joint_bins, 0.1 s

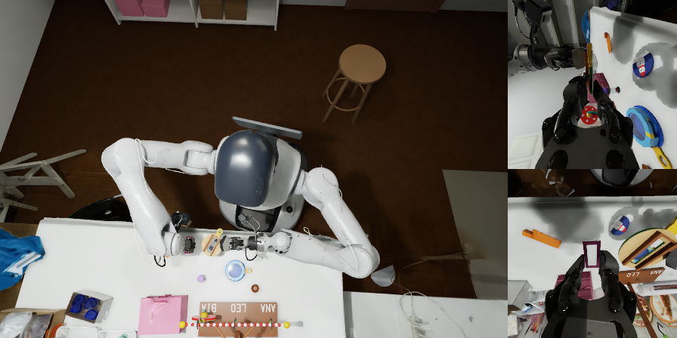R joints -106 55 117 -116 -119 -26 -60, 325 -206 128, -7 7 -99, -20 98 8, 27. L joints -17 -48 43 -132 111 26 -20, 286 -68 127, 28 -95 -13, -4 13 -99, 6. Camera 328 77 1340, -31 -8 -95, -25 97 0

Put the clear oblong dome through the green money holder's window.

132 134 131 130 145 118 128 0 128 128 128 128 128 128 128 0
